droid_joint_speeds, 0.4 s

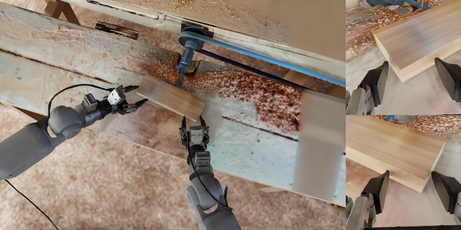R joints -19 43 -25 95 69 -26 20, 683 -136 17, 81 30 -50, 35 -94 0, 56. L joints 5 -51 37 -79 -62 23 5, 717 66 16, 67 -55 -50, -63 -78 0, 56. Camera 390 -158 1073, 26 8 -96, 29 -96 0

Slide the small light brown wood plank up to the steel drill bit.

[-0.02, -0.05, 0.01, 0.04, 0.02, 0.01, 0.00, 0.30, 0.00, 0.04, 0.00, -0.03, 0.00, -0.01, 0.04, 0.30]
